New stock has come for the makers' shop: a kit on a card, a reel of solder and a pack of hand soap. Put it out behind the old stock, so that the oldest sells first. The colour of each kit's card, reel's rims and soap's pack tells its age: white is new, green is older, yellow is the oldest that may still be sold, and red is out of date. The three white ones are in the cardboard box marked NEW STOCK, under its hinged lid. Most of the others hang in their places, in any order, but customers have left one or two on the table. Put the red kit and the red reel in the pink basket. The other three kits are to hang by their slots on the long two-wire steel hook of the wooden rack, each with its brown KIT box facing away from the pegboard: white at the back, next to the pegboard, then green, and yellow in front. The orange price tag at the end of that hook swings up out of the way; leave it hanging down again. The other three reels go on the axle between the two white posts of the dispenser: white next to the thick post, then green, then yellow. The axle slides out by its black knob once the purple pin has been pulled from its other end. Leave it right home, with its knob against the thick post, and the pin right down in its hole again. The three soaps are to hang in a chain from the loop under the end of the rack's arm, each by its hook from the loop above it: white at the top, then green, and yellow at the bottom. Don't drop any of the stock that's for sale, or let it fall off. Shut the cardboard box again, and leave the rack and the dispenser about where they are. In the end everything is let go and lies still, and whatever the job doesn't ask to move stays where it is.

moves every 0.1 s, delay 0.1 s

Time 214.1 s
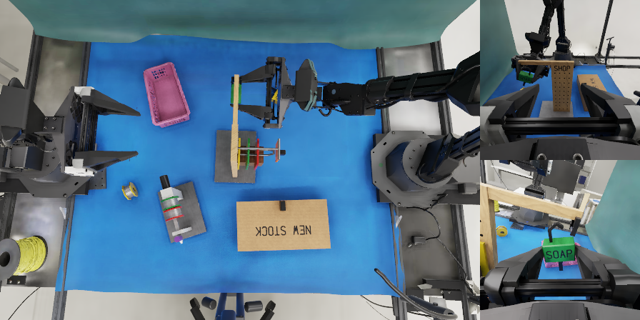C579 R495645312400500504504474596044 L453618283600507499499499400065

R524507499501502496490
R522512501501505492490
R515520500500507486490
R510524499500508484490
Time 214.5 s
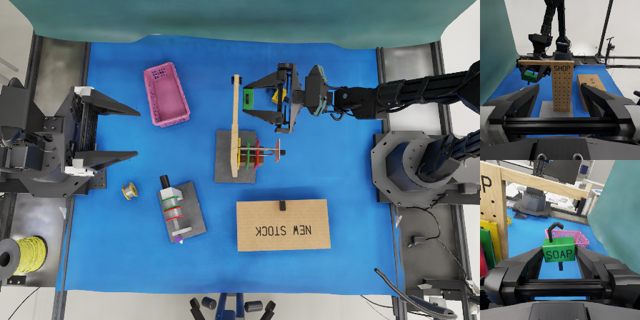C579 R502651312401511508505475597044 L453618283600507499499499400065

R506525496500507482490
R506525497499507482490
R507523499499507482490
R508522501499507482490
